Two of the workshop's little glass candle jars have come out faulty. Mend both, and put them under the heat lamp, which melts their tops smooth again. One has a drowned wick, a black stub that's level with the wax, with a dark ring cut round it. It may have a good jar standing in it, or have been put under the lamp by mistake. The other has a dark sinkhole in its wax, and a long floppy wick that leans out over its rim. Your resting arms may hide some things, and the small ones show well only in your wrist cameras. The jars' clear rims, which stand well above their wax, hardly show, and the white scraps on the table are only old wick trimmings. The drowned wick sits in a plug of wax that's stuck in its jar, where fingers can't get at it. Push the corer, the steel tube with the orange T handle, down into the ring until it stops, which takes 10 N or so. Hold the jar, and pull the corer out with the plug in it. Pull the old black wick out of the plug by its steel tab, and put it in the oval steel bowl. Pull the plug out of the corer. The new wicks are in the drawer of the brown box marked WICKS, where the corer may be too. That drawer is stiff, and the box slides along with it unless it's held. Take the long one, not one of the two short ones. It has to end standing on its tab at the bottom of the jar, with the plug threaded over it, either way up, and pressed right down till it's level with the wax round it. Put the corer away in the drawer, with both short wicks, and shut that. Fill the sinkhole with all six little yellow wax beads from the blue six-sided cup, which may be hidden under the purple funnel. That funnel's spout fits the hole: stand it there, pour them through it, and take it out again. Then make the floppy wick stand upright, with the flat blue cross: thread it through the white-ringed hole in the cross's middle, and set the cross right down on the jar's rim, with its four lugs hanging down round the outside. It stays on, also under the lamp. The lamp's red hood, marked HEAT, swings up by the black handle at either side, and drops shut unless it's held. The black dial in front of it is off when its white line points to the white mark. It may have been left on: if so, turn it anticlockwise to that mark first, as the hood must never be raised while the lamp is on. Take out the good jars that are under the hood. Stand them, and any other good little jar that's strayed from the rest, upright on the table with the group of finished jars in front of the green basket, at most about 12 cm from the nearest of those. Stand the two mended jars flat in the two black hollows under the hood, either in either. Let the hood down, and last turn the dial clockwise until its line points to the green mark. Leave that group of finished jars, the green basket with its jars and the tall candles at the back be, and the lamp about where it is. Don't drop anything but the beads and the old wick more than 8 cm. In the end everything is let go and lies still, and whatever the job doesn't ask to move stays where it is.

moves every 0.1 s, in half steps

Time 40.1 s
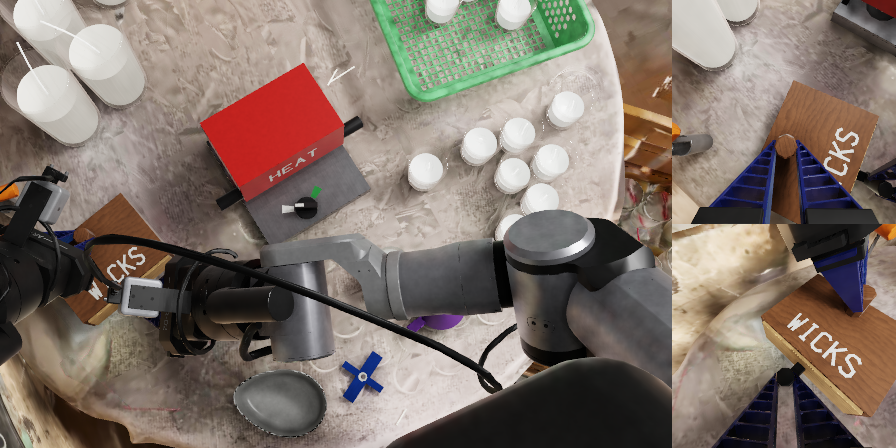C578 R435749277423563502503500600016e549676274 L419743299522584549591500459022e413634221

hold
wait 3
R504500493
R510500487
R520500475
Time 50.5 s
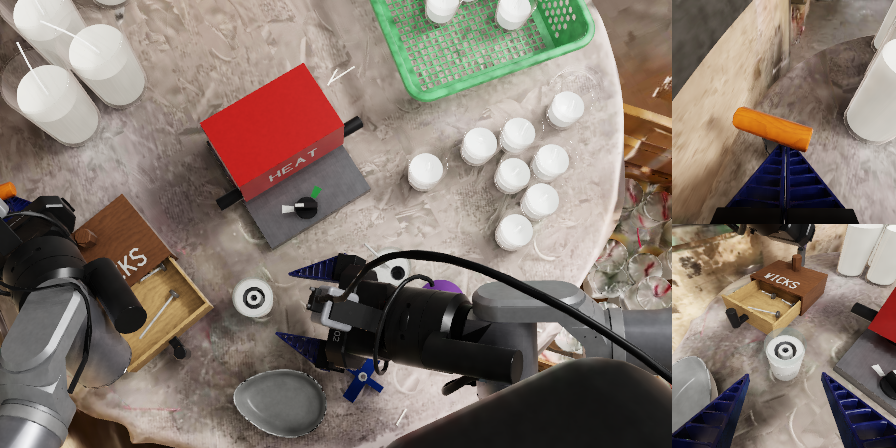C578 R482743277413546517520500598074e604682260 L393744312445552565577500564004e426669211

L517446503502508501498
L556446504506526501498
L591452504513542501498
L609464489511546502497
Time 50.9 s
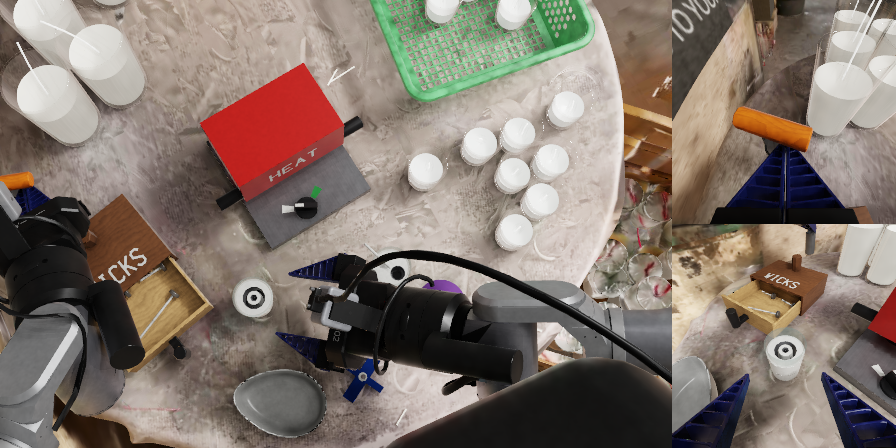C578 R482743277413546517520500598074e604682260 L403732313457547577587497550004e419664203

L610470480509546505497
L610472473506548506497e488492442
L608478465502546508497e490490443
L602476459501544510497
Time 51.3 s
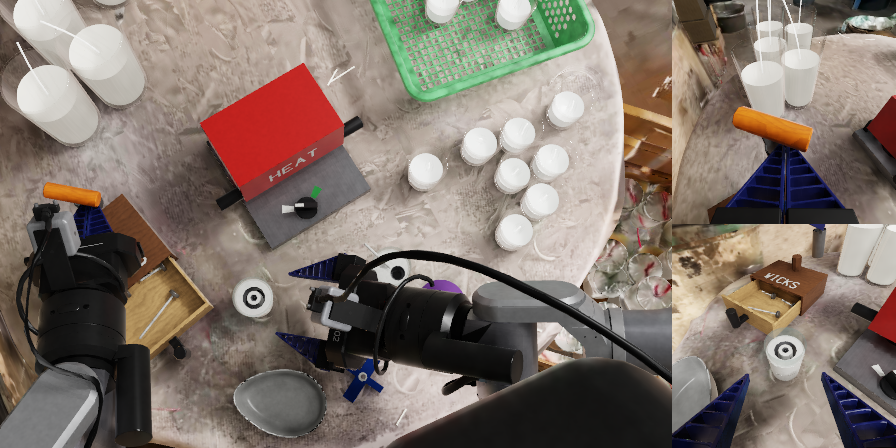C578 R482743277413546517520500598074e604682260 L428725307487542590599502513004e416661191

L602480454498544511497
L602486447494546510497
L605488446491546506497
L600488446491546504497
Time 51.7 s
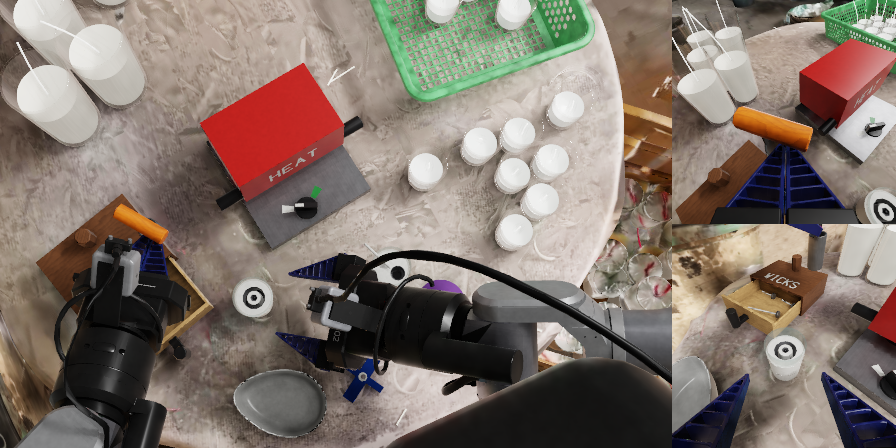C578 R482743277413546517520500598074e604682260 L449722296515546588598507480004e412652187

L600490446489546503497
L595498438489546498497
L595502436491548495497e490474501
L578512437491540495497
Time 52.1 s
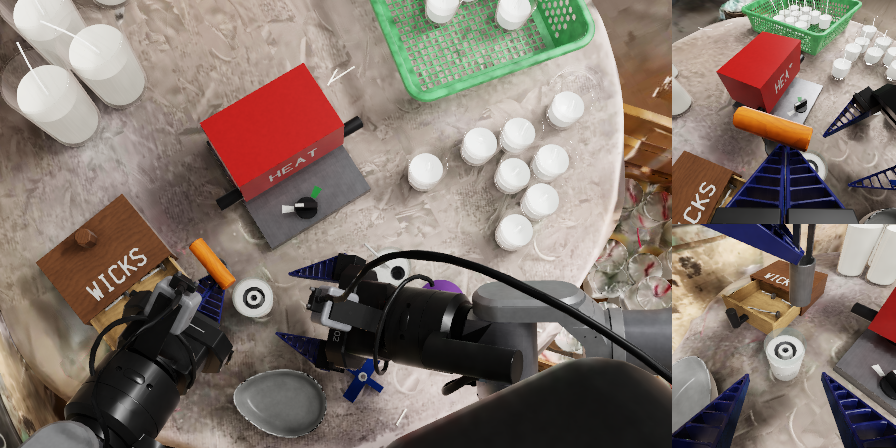C578 R482743277413546517520500598074e604682260 L467722285541551576587504451004e409645187

L566516444492534493497
L537520469495520497497
L506522494
L499512502
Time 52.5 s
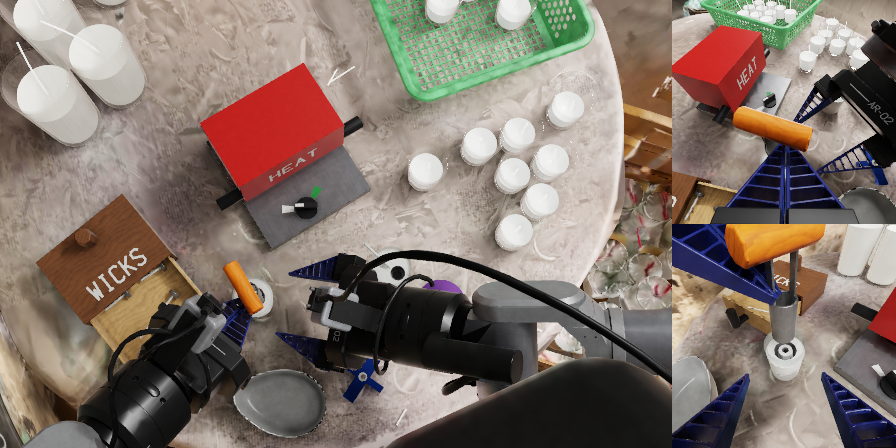C578 R482743277413546517520500598074e604682260 L476725278553552567579499438004e409645188

L500506500
hold
hold
L500504500
L502506501
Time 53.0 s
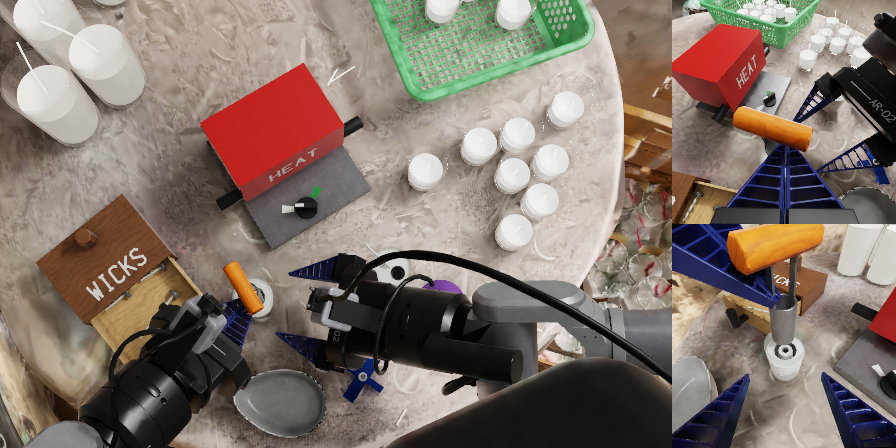C578 R482743277413546517520500598074e604682260 L476726278553552567579499438004e409646188

L502512501503500499497
L501514503
L498512499
L499510502
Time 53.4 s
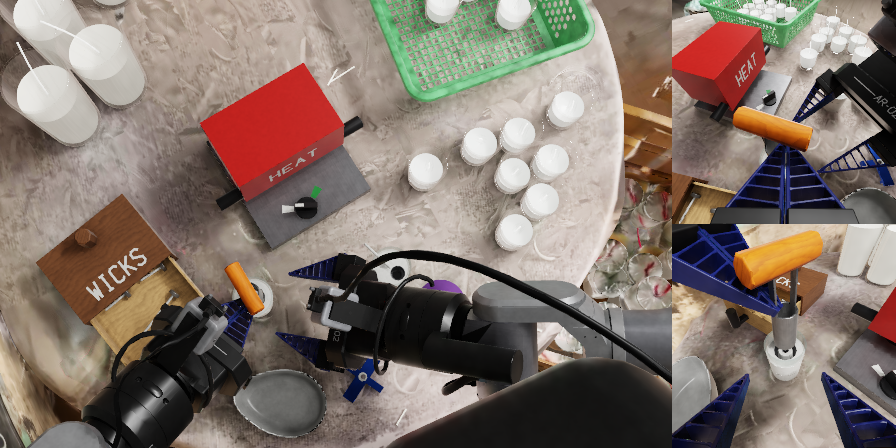C578 R482743277413546517520500598074e604682260 L476728278553551567579500438004e410649187

L502514501
L502512501
L500510500
L499508502502500501497
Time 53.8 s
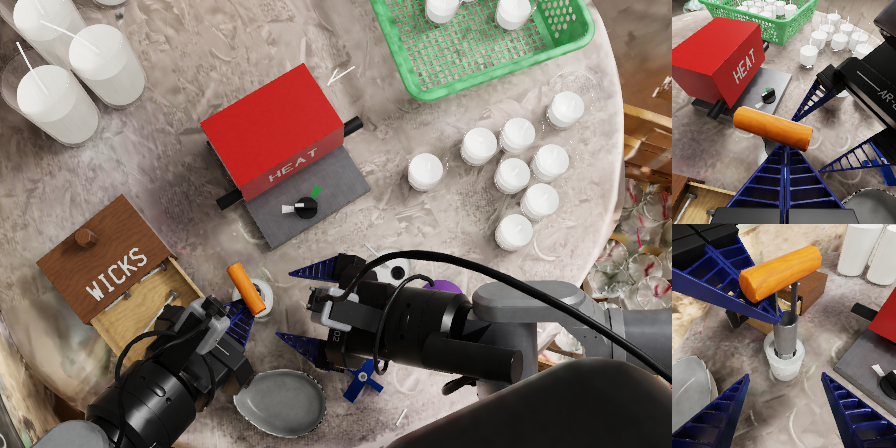C578 R482743277413546517520500598074e604682260 L476730278553551567579500438004e411651187

L499504502
hold
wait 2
L500502500
hold
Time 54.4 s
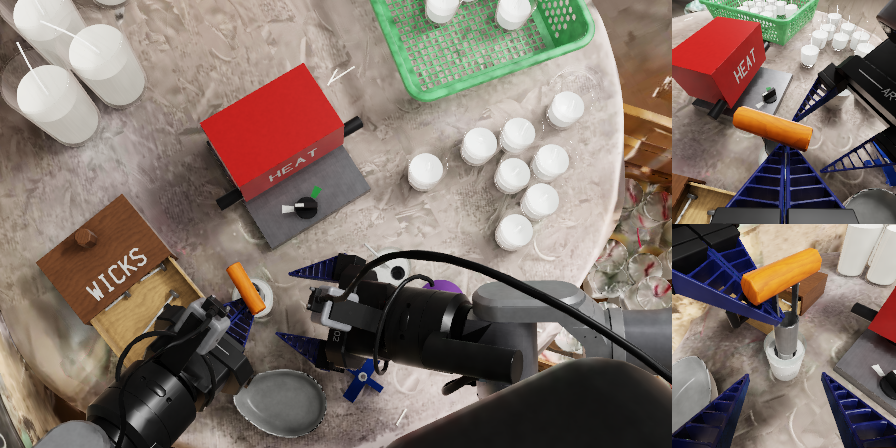C578 R482743277413546517520500598074e604682260 L476731278553551568579500438004e411652187

L499506497
L499508497
L500510500
L500510500
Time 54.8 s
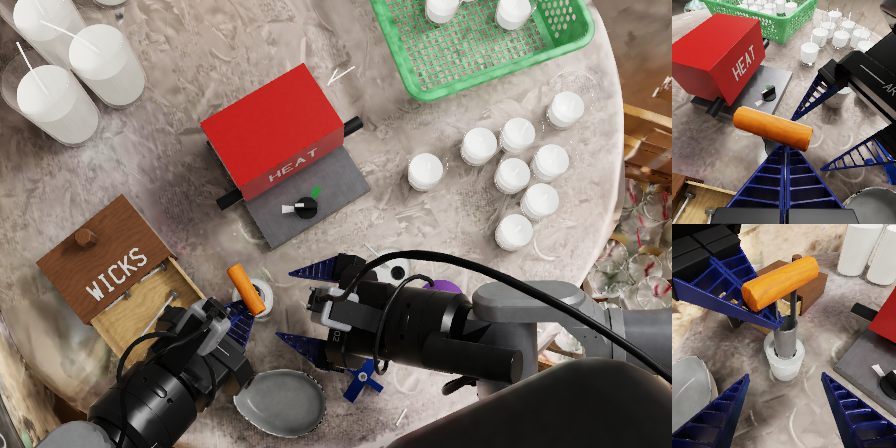C578 R482743277413546517520500598074e604682260 L476732278553551568579500438004e412653186

L500512500
L500512500
L500510500
L501508498
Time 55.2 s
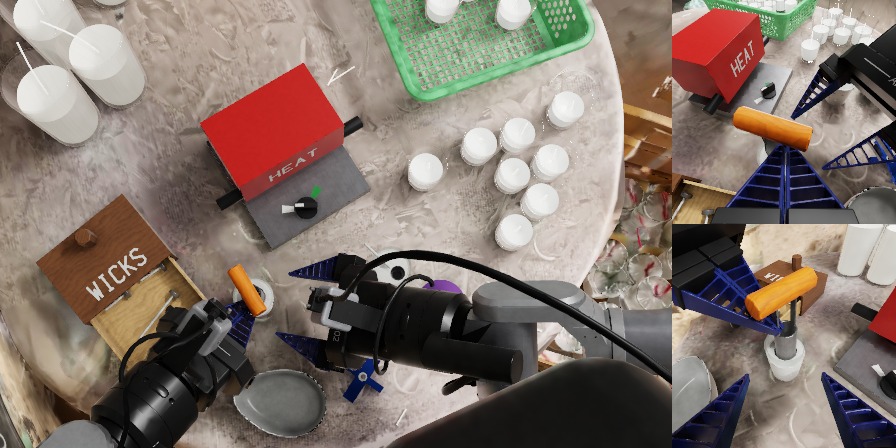C578 R482743277413546517520500598074e604682260 L476734278553551568579500438004e413655186

L500504500
hold
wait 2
R493506500 L500502500
R486514503 L501506498
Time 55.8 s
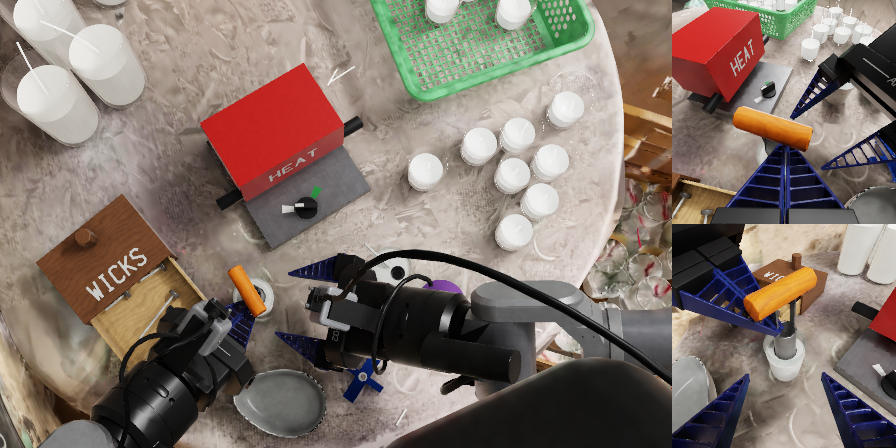C578 R481743277413546518520500598074e603682260 L476735278553551568579500438004e413655186

R475524506500500500490 L499512497
R470528507500500500490 L499514497
R476520504500500500494 L498514496
R481516505 L495518492
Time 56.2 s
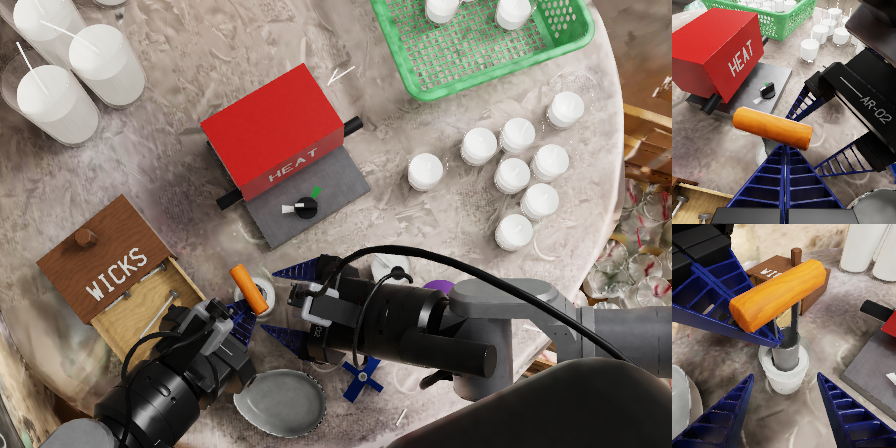C578 R476748279413546518520500598065e597685260 L476736278554550568578501438004e414657186

R479514504 L495520492
R479512504 L495518492
R485508502 L495514492
R490506501 L495516492
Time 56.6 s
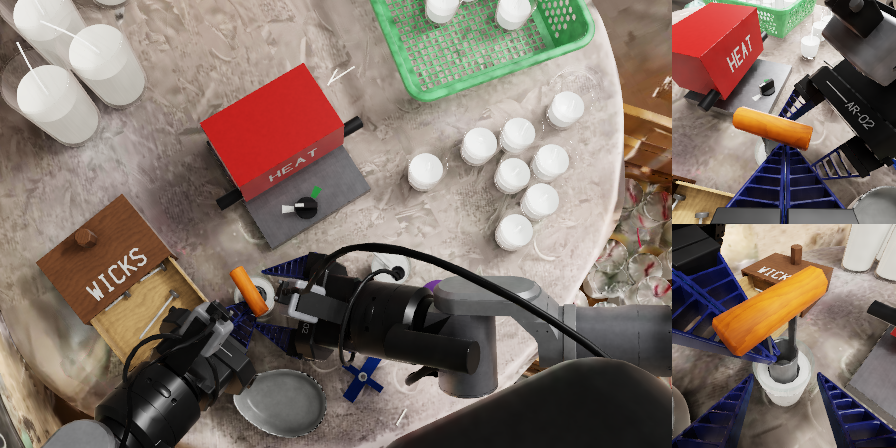C578 R472750280413546518520500598065e593686260 L476738278554550568578501438004e415659185

R488504500 L495520492
R491504499 L494520491
R494502499 L493520489
L493522489
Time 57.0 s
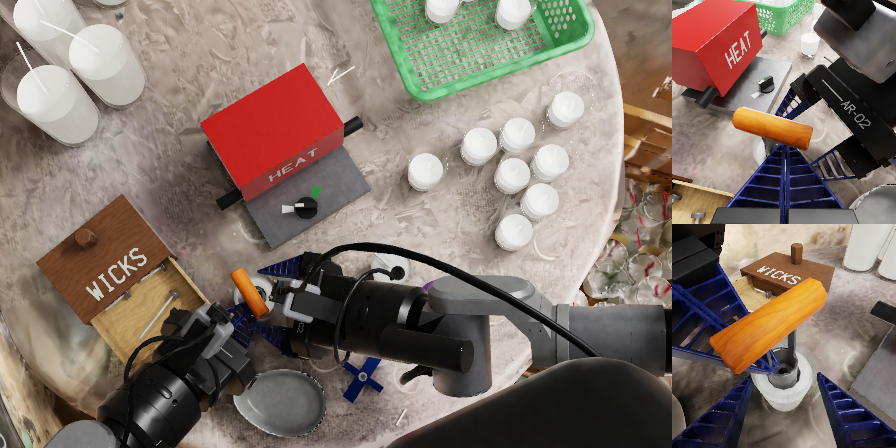C578 R471751280413546518520500598065e591687260 L476740278554550568578501438004e416660184

L493520489
L493514489
R499500497500500500460 L493514489
R498500499500500500460 L495514490
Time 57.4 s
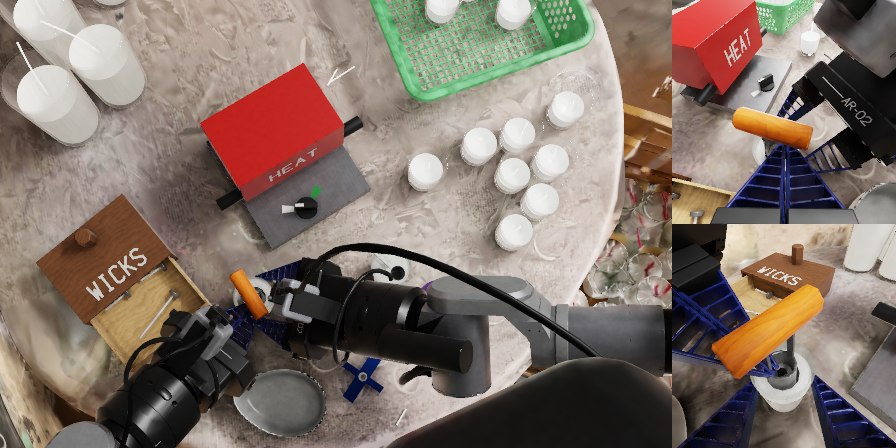C578 R471751280413546518520500598049e591687260 L476740278554549568578501438004e417661184

R500500500500500500460 L495514490
R502500501500500500460 L495512490
R502500501500500500460 L495512490
R502500501500500500460 L495514490
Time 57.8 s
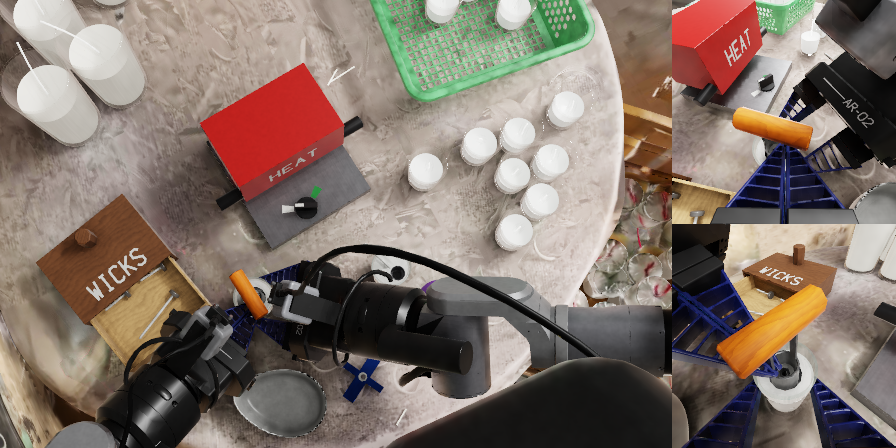C578 R471751279413546517520500598047e591687260 L476740278554549568578501438004e416661184

L495514490
L495512490
L495512490
L495514490
L495514490
L495512490
L495512490
L495514490
L495508490
L495504490
L495494492
L498484496
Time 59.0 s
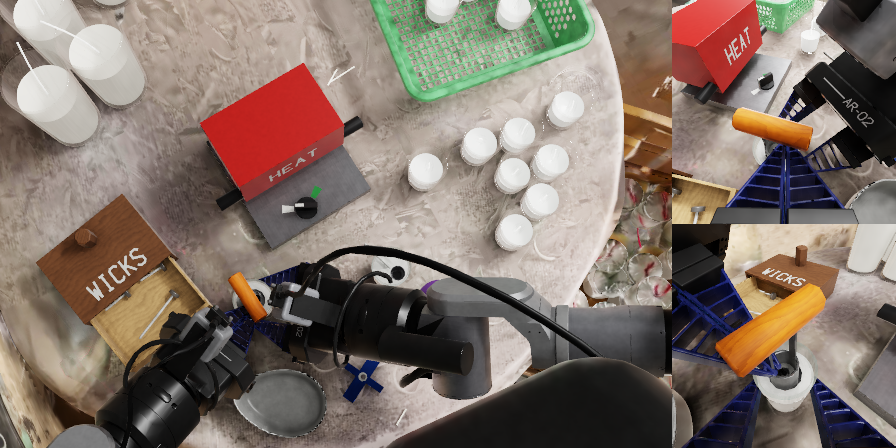C578 R470750279412545517519501598047e591687260 L475739277553551568579501438004e415659184

R501502505 L498476499
R503506507 L502472501
R503506507 L503472502
R501502503 L502474501
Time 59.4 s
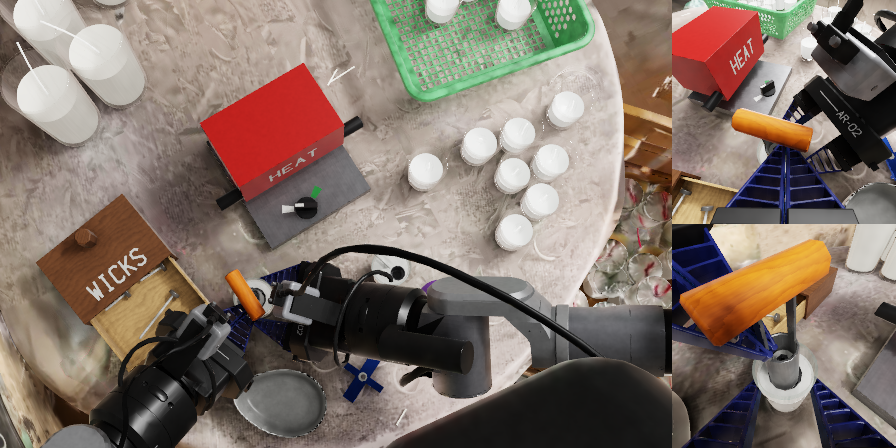C578 R471751279413546517520501598047e591687260 L475734277553551568579501438004e413655185

L502480501
L502486501
L502494501
hold
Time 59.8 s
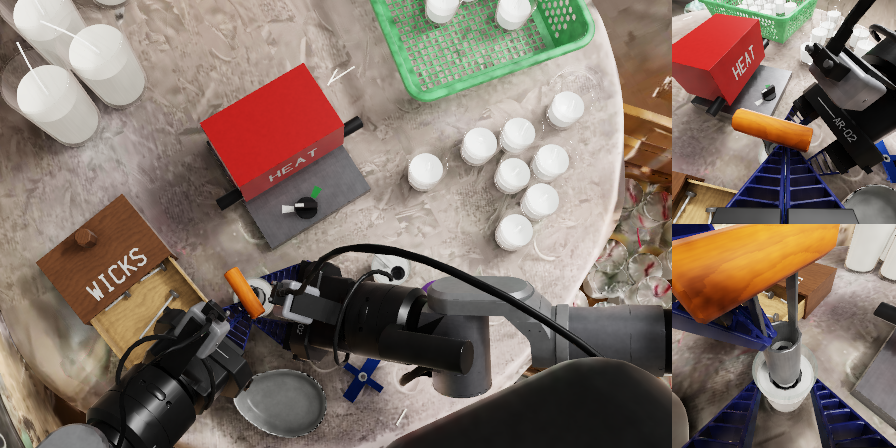C578 R471751279413546517520501598047e591687260 L475732277553551568578501438004e412653186

hold
hold
R500500500500500500518
R500500500500500500518
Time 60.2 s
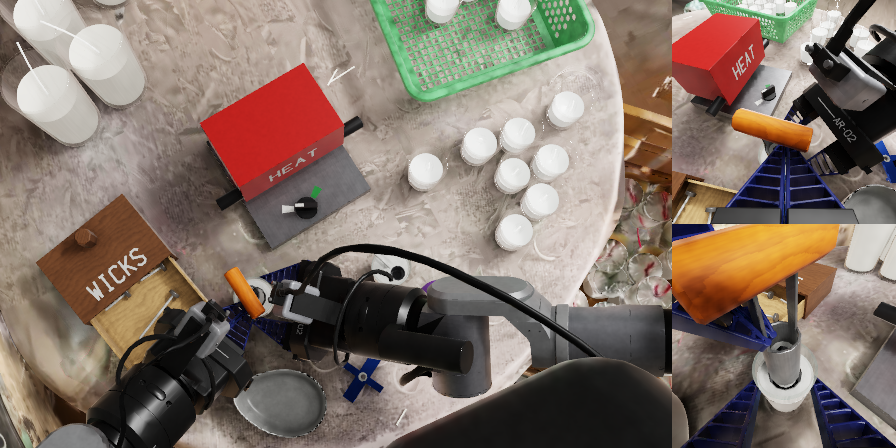C578 R471751280413546517520500598048e591687260 L475732277553551568578501438004e412653186

R500500500500500500515
hold
hold
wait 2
R511490497 L500486500
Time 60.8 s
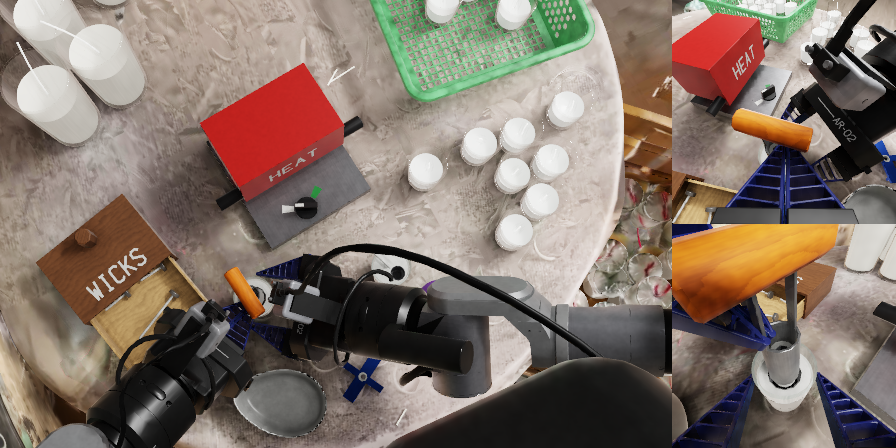C578 R471751280413546518520500598063e592686260 L475732277553551568579500438004e411652186

R524482496 L498474499
R546468490 L502450501
R560454485 L504432500499500497498
R570444472491502504500 L518444497494496482498
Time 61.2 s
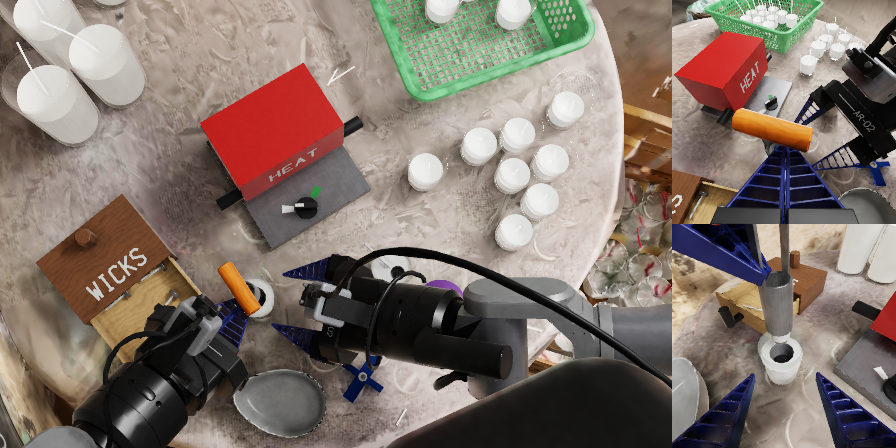C578 R482744278413546517520501598063e603682260 L476721277554551568579497439004e409645187

R573438464480504509500 L529468494490492470498
R578434456467508513494 L537488492483488459498
R579428450457510516494 L542498493478486452498
R581430451451510519490 L536504494476484451498
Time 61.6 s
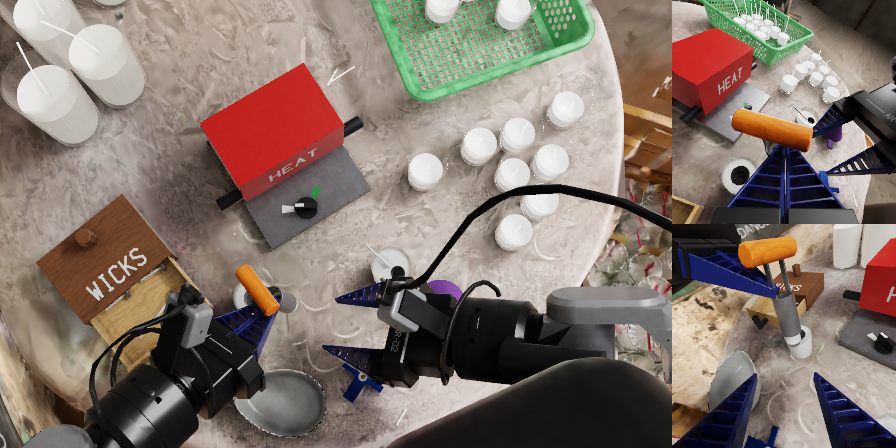C578 R498730269410541511525528593057e622670257 L484718276562541566578464449004e410649184

R582432456446512519493 L532504494475482452498
R580438471446512516488 L529504494475482452498
R578440479447512515491 L527502493475482452498
R579446496447512515483 L525504494472482453498
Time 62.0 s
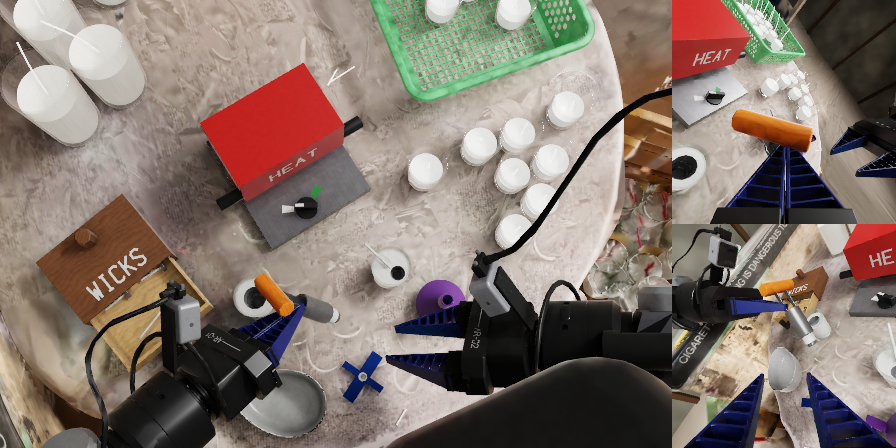C578 R515717264406532505526566571042e634653258 L490718275567531568564430469004e415657181

R581452505447512515487 L525504494472482453498
R545500522457508516492 L520504494474480454498
R505540534467506520500 L519504492471480455498
R487536525484502511500 L516504493471482455498e519522488
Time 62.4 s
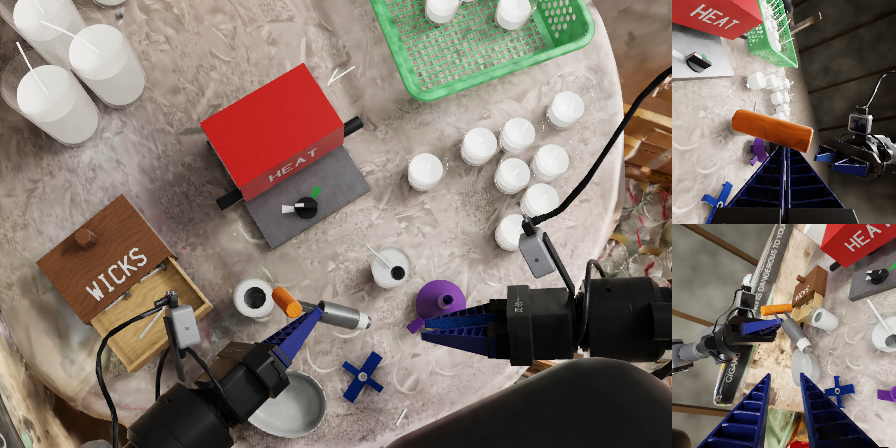C578 R522717268402521503520586547031e634648263 L495718274566522572538408494004e419663178

R483518509 L514504492474482454498
R487502499 L512510488471480455498
R496502500 L511510490470480454498
R498500499 L508508491471480455498
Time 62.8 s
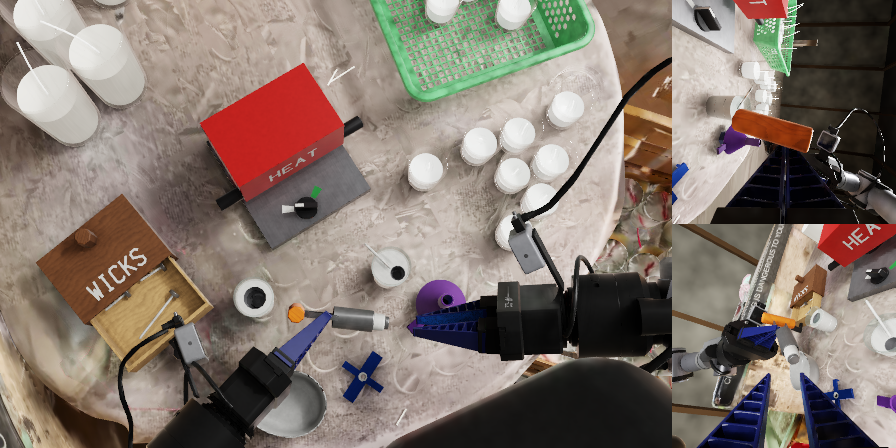C578 R520718269402521502519586547031e633650264 L497719272563517576508401515004e423667175

L507510488472480457498
L504510489479484469498
L502506492487490478498
L499502497495494490498
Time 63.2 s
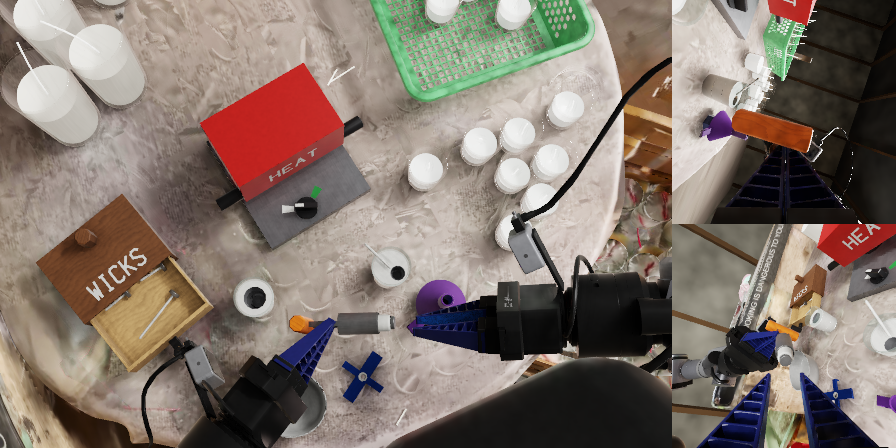C578 R520718269402521502520586547031e633650264 L498720271557514581482406530004e427670171

hold
hold
hold
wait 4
R497502501
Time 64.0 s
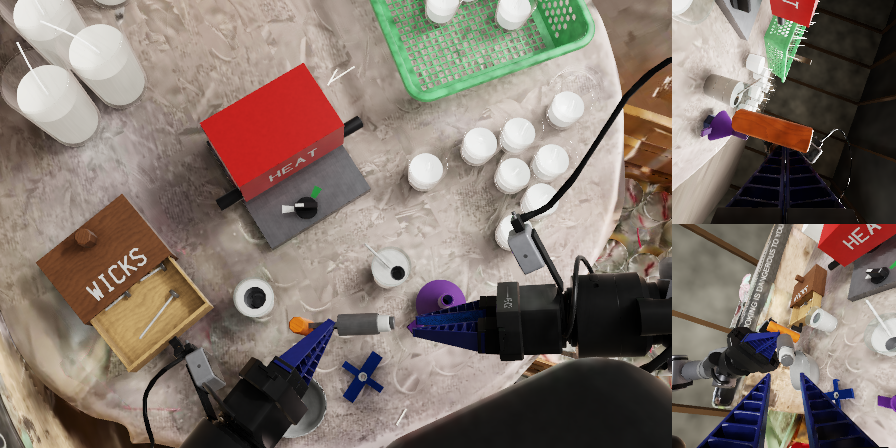C578 R520718269402521502519586547031e633650264 L498721270557515581481407530004e427671171

R493502503497498501500
R488504504496494502494
R485504505497494501494
R486506503497494501500
